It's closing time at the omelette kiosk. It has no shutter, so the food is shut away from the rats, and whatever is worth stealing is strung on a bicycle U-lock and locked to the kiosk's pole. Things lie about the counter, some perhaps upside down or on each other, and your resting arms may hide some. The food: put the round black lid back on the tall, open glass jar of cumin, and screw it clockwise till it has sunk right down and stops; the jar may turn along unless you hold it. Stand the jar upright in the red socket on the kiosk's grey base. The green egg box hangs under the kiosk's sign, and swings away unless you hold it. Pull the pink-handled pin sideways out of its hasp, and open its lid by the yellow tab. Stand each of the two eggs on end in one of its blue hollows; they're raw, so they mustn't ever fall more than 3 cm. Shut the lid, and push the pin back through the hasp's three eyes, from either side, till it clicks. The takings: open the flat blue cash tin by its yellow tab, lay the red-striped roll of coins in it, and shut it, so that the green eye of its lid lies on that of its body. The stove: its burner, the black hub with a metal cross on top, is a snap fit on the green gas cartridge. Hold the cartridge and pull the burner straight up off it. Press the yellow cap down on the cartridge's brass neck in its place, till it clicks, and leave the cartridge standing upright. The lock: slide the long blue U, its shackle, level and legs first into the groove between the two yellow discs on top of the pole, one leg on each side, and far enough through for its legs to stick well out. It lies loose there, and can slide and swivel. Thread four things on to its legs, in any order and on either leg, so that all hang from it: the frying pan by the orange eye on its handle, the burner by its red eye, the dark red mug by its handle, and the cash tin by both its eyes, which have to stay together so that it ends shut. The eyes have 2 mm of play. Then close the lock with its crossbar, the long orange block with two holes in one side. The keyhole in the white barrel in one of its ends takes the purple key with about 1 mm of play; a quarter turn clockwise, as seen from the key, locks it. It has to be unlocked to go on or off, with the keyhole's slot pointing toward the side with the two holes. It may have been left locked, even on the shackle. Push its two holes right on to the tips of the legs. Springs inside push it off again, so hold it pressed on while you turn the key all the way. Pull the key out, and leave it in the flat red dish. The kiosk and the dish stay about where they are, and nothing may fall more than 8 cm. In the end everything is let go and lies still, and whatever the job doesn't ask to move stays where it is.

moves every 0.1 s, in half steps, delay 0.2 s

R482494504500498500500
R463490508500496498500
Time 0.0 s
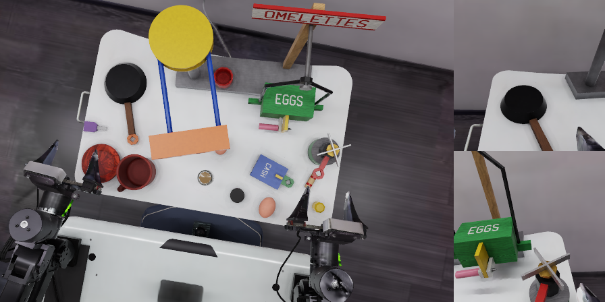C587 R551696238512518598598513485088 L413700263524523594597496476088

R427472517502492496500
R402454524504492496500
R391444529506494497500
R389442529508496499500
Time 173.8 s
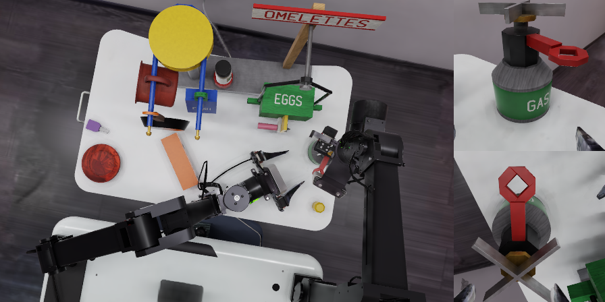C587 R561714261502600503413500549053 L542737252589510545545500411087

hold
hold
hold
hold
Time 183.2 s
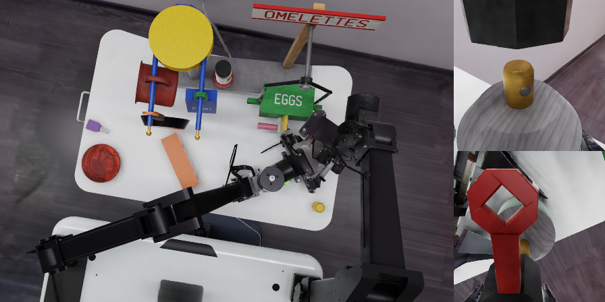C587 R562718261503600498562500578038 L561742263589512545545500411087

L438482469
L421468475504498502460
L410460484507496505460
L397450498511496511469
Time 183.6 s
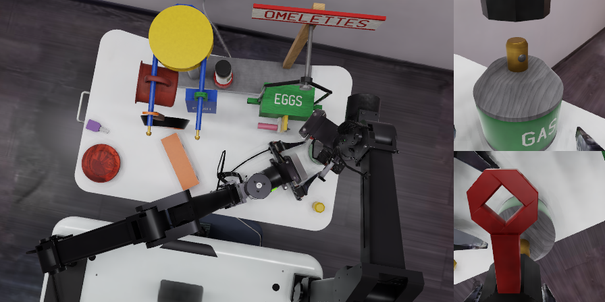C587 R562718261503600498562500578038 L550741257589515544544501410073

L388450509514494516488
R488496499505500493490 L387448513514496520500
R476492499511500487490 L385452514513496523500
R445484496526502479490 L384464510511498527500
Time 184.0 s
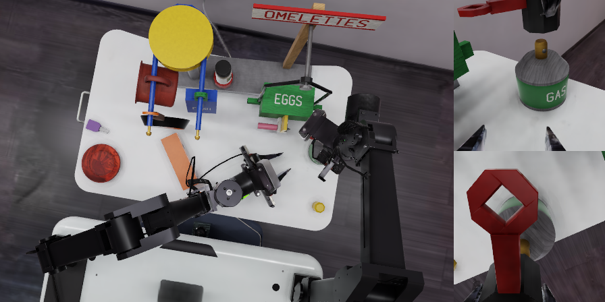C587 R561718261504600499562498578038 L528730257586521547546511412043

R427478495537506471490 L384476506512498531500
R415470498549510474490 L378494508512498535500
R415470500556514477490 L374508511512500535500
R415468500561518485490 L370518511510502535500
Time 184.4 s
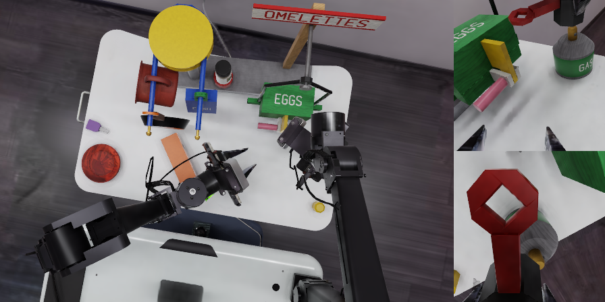C587 R547713259520596520559472576038 L505721258580531551545525414043

R416468502566520492490 L372520511508502535500
R416464502569520504490 L374520509506502534500
R416462504570520510490 L372522509504504532500
R414458504571520520490 L372522507501506528500
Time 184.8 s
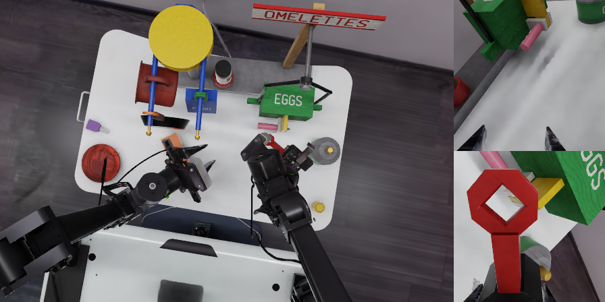C587 R529708257528580553561443555038 L480722261573543553539539416043

R414458502572520528490 L374522505499506526500
R413456500569520540490 L373522503497506525500
R413454500568520546490 L373524501495508523500
R411454498565518555490 L376530505487514528500
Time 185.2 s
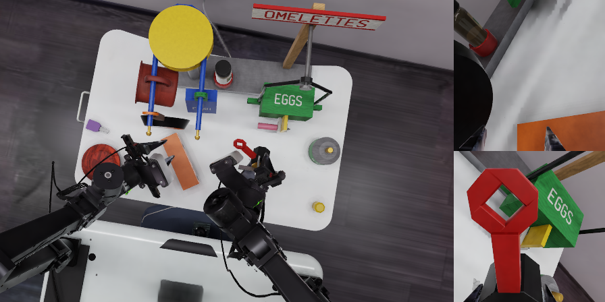C587 R511702255523556580574437524038 L455723264566553554532545417043

R411456496561516559490 L380536510482520534500
R413454496556514568490 L387544519469532542500
R413454494551514575490 L390552525457542547500
R430460500540512566490 L390556523450552536500
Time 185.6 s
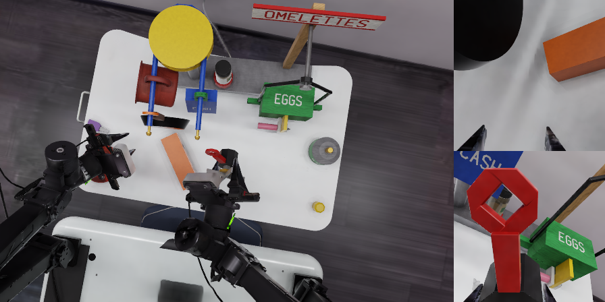C587 R493696254513530595593462499038 L430727270557570544516543411043

R444466507531510557490 L391554517444556521500
R471474513520508536490 L397548514447556496500
R489484513512504519490 L405540513449554480500
R501490508505504507490 L434526500461540474500
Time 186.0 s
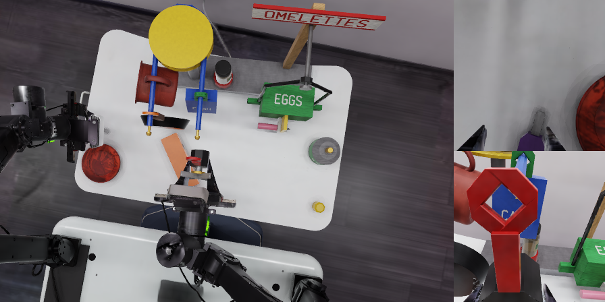C587 R481691255509515598600496491038 L408736282550586504482515403043

R500496504 L462512488471528475500
L490502483482514482500
L504500481489506489500
L510498483491500493500
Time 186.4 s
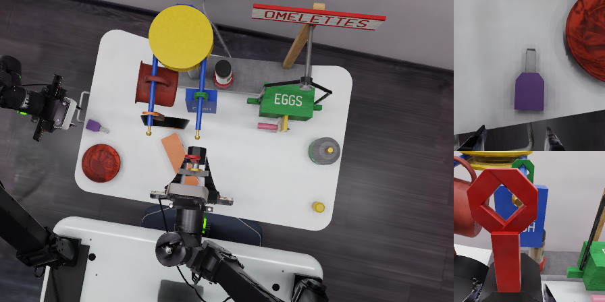C587 R481690256510514599600498490038 L396740285557580481465502406043

L509500487491500493500
L507500487491498493500
L508500485491498493500
L507500489494500497500
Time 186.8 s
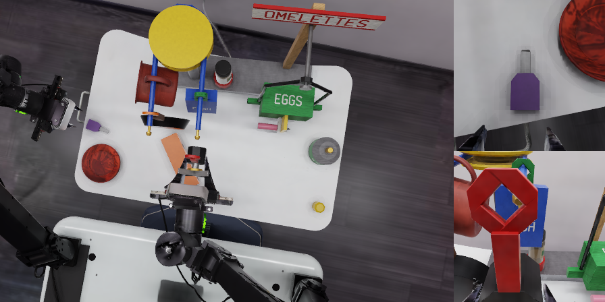C587 R481690256510514599599498490038 L397739284558578479464502407043

L503502494
L502502496
hold
hold
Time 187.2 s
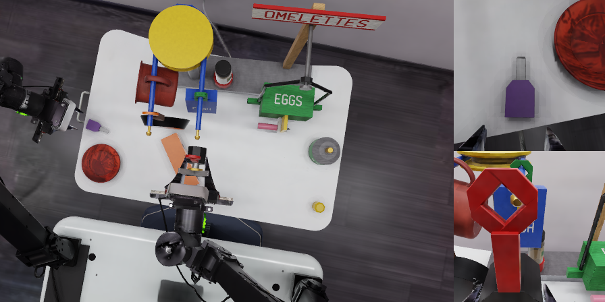C587 R481690256511513599599499490038 L397740283560577477464500407043

hold
R500502500
R500504502498500502490
R502508504496498502490
R503514508492498501490
R501512506494496501490
R501512506494496501490
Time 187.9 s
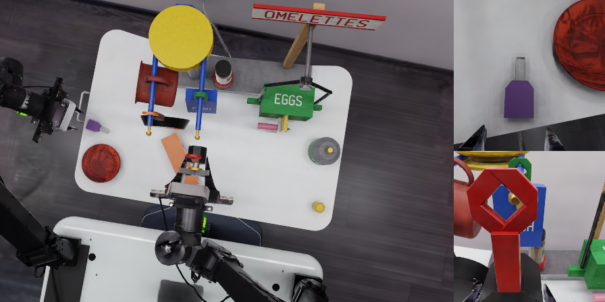C587 R481691257511515598599500489038 L397740283560577477464500407043

R501512508492496501490
R501510506494498501490
R501506508
R499504512496498500490
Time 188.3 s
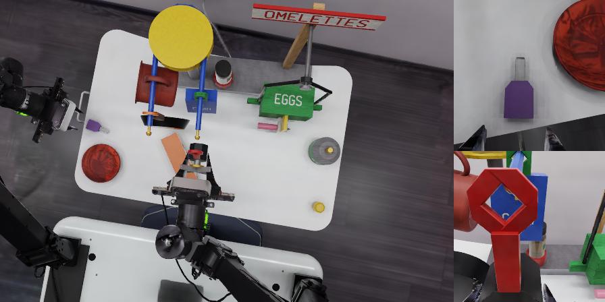C587 R482693258510518598600501490038 L397740283560577477464500407043

R499504512
R499504512
R499504512
R499504512
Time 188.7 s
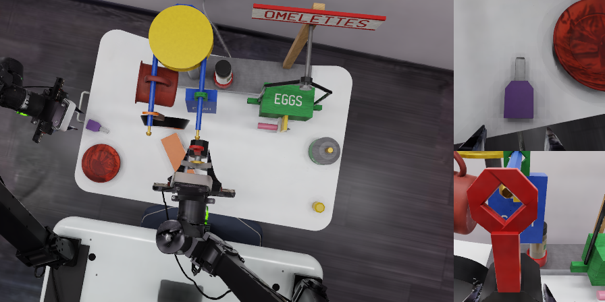C587 R482693260509519598599502490038 L397740283560577477464500407043

R499502512
R500500514
R500500514
R498500514
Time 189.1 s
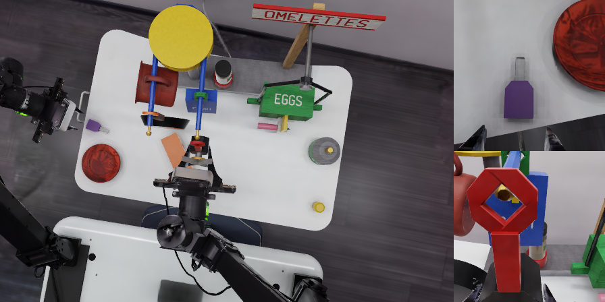C587 R482693263510520597599501490038 L397740283560577477464500407043

R498498514
R497498510
R499498510
R500496514
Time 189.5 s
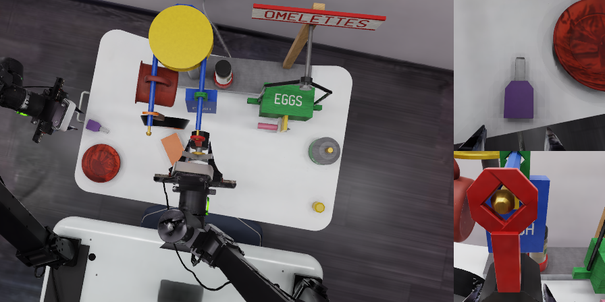C587 R482693265509520597599501490038 L397740283560577477464500407043

R500496516
R498496514
R499496512
R497498510
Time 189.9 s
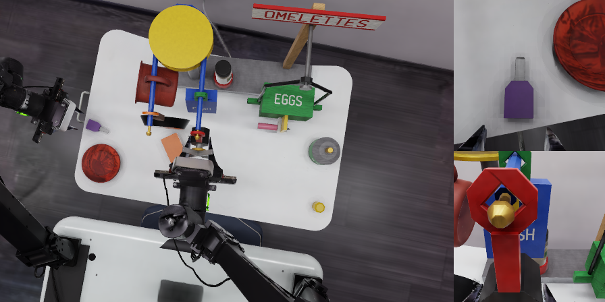C587 R483693267510520597599501490038 L397740283560577477464500407043

R497500508
R497502508
R497504508502498500490
R497506508
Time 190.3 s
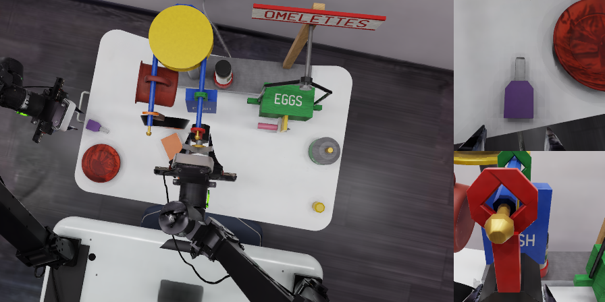C587 R482693268510520597599501490038 L397740283560577477464500407043

R499506506
R498508504502496500490
R501508506506498497490
R499508508508498497490
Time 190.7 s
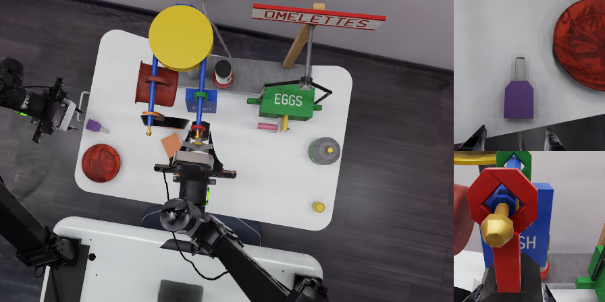C587 R483694270509519598599502490038 L397740283560577477464500407043

R501506510510498497490
R501506512511498495490
R502506514511498495490
R502504516513498494490
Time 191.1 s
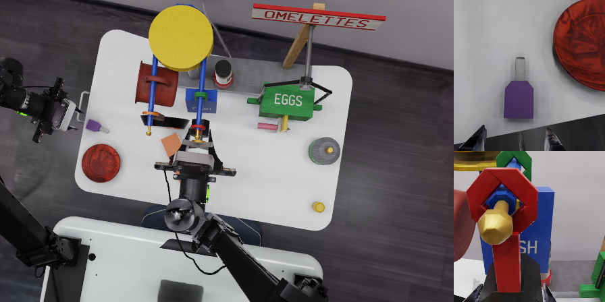C587 R482694272510510599599503489038 L397740283560577477464500407043

R501504510507496495490
R501504510507496495490
R501504512507498495490
R501504510505498495490
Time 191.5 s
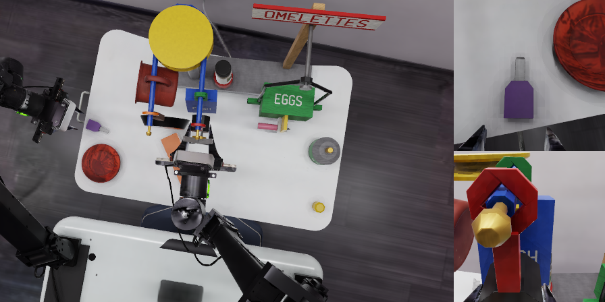C587 R483693274510504599599503490038 L397740283560577477464500407043

R501504508504498496490
R501504508504498496490
R501504506
R500504504
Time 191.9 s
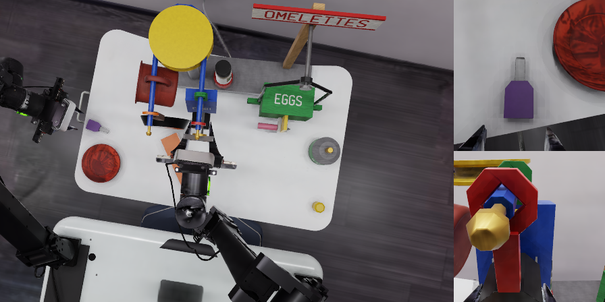C587 R483693275510499599599503490038 L397740283560577477464500407043

R500506502
R498506502
R498504500
R498504500
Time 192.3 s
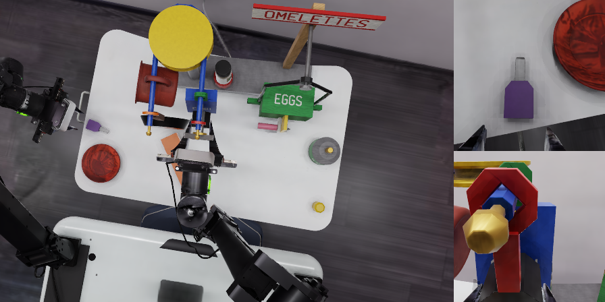C587 R483693276510499600599503490038 L397740283560577477464500407043

R498504500
R498504500
R498504500
R498504500
R498504500
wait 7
R500502504
R501502508
R499502510
R499502512496500500490
R501502508
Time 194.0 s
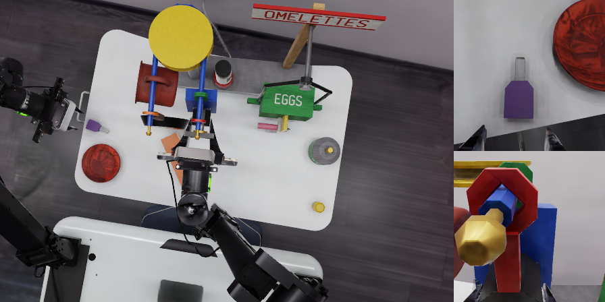C587 R483693277509499600600502491038 L397740283560577477464500407043

hold
R500502498500498500514
R500502498500498500513
R500502498500500500511
